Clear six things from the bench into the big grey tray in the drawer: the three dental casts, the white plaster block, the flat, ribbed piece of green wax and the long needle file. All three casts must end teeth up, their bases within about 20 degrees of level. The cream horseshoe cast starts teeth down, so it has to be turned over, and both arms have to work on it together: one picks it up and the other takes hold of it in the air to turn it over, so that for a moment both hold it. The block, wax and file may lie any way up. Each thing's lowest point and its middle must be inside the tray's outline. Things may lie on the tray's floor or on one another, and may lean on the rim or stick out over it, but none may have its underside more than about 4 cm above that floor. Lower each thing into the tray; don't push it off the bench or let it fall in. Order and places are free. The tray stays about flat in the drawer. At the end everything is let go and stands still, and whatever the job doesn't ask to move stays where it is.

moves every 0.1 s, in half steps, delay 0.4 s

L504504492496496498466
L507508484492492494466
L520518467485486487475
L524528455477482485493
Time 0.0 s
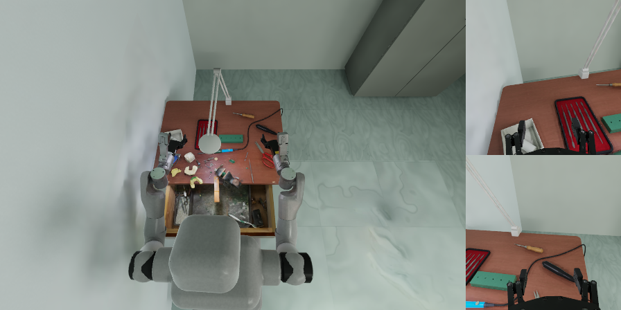C565 R545731389485525596599500515070e558759260 L430736390511526596599504488070e414761261

L528532459477482487500
L526534467478484491500
L523540471480488497500e494500500
L519544473482490503500e470498499
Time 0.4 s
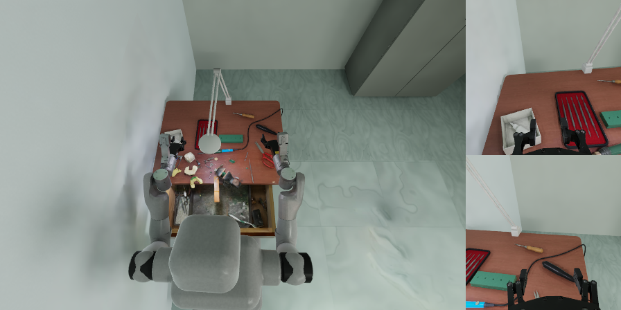C565 R545731389485525596599500515070e558759260 L431740385504534594600498496037e421763261

L514558453483490511500
L525570431486490509500
L532570409490492506500
L533562401494494502500e481504395
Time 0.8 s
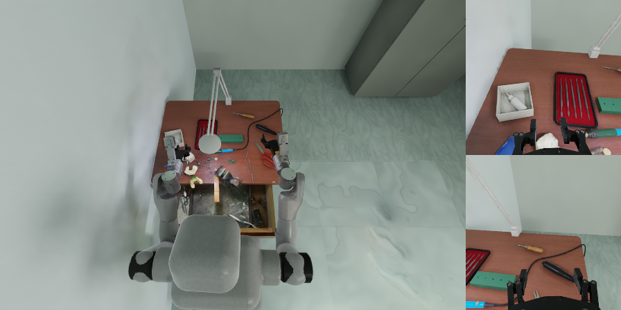C565 R545731389485525596599500515070e558759260 L435747378496548588599493509037e430764259

L529558397496494500500e459496394
L527556397
L524550411498498500500
L519544427
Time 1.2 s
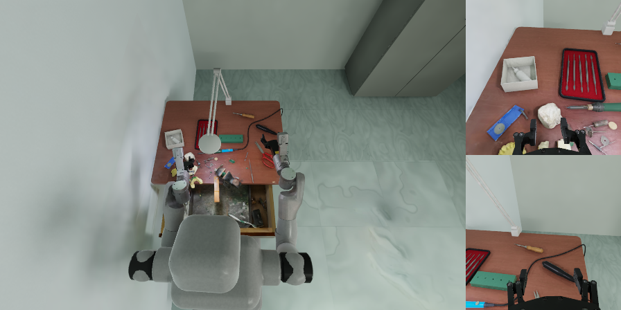C565 R545731389485525596599500515070e558759260 L439759364486554583599500517037e430765247

L514534453
L509528470498500502500
L505514486
L504508494e488498501
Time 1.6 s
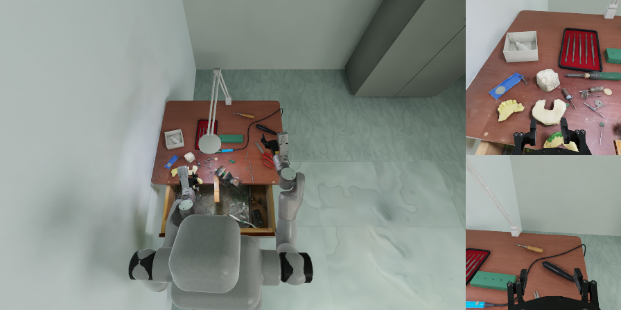C565 R545731389485525596599500515070e558759260 L443768347483554582598500521037e423763229

Le490500506
hold
hold
hold
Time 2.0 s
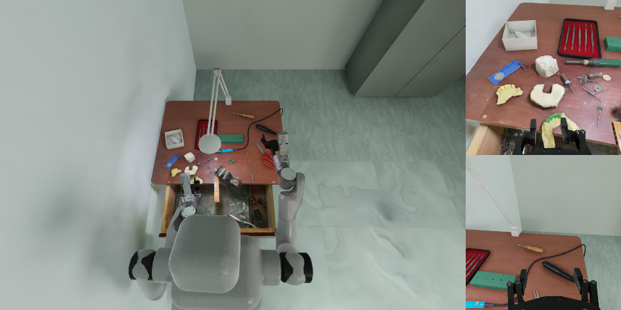C565 R545731389485525596599500515070e558759260 L445773342482555582598500521037e421761223

L500512500
L500522500500504500500
L500540500
L496548502500502500500
L496542500
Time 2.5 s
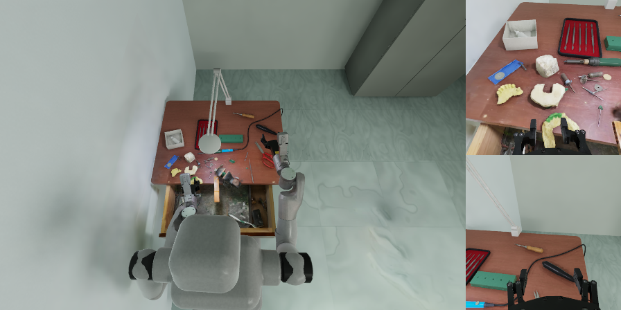C565 R545731389485525596599500515070e558759260 L445773342482554582598500521037e419761223

L496530500
L498516500
L498506500
hold
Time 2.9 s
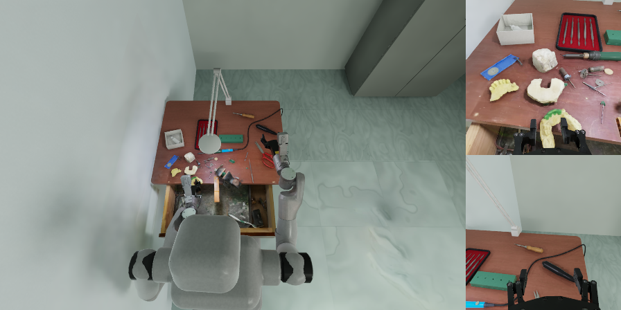C565 R545731389485525596599500515070e558759260 L445780342484554583598499519037e416760222

hold
L500500498498502500463
L500500498498502500463
L498500500500500500475
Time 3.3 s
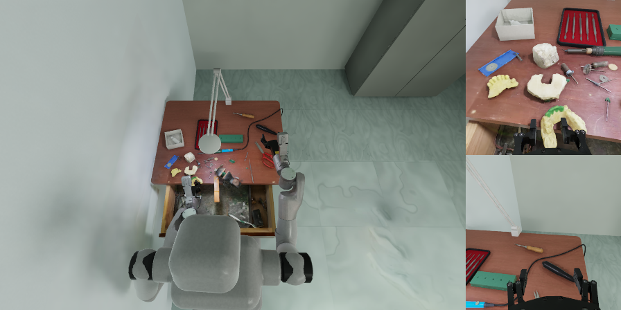C565 R545731389485525596599500515070e558759260 L445782342484554583598500519037e415760222

L498500500500500500482
L498500500500500500482
L498500500500500500482
hold
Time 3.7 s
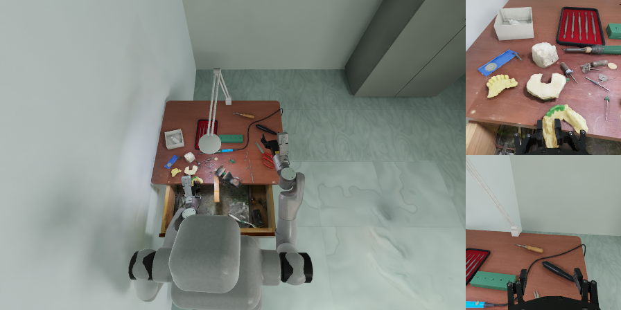C565 R545731389485525596599500515070e558759260 L445782342485555582598500518018e415760222

hold
L496486494502498498490
L493472488504498498490
L483474473510496492490
L476484461515496489490
L478500461508496492490
L483506469504498496490
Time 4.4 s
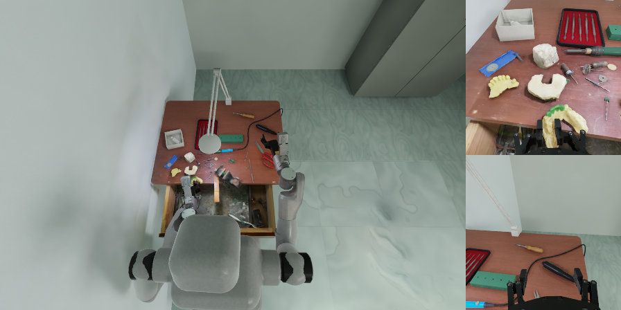C565 R545731389485525596599500515070e558759260 L444781342485554583598499519018e414759220

L493504486
L496504494
hold
hold
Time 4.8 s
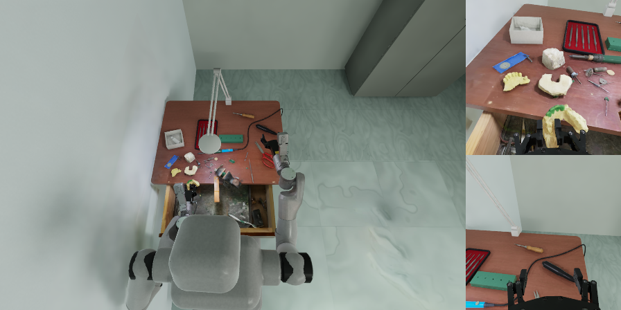C565 R545731389485525596599500515070e558759260 L441778336486548586597491521018e409754212

L494504492502498498490
L491510484
L490540467494500498490
L492562460488502497490
L505584472474504503490
